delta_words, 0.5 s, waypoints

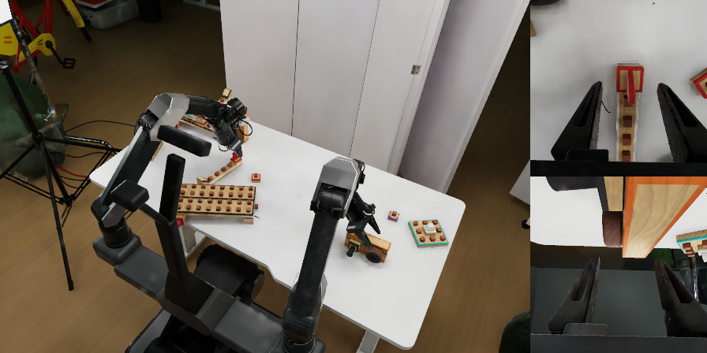R 307 953 741, 55 77 -33, 51 0 86, 53. L -114 971 1144, 24 93 26, 74 0 -67, 57. Camera 1042, 0 69 72, 100 0 0

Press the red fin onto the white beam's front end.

R open 1 L right 3 down 38 tipnear 1 tipleft 1 open 1
